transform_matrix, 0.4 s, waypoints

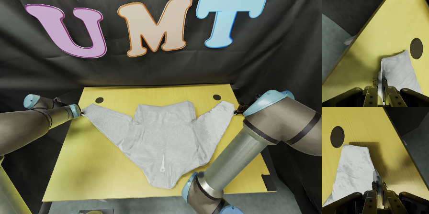R 613 -581 35, 29 44 -85, -40 -75 -53, 9. L 640 499 34, 35 -39 -85, 50 -69 52, 9. Camera 15 -21 901, 61 -3 -79, -4 -100 1
right matrix: 0.870 -0.396 0.294 0.613 -0.491 -0.752 0.440 -0.581 0.047 -0.527 -0.849 0.035; gripper: 0.009
left matrix: 0.792 0.500 0.350 0.640 0.608 -0.693 -0.388 0.499 0.049 0.520 -0.853 0.034; gripper: 0.009

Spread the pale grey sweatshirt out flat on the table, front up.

right matrix: 0.870 -0.396 0.294 0.612 -0.491 -0.752 0.440 -0.580 0.047 -0.527 -0.848 0.035; gripper: 0.043
left matrix: 0.792 0.499 0.351 0.640 0.608 -0.693 -0.388 0.498 0.050 0.521 -0.852 0.035; gripper: 0.044
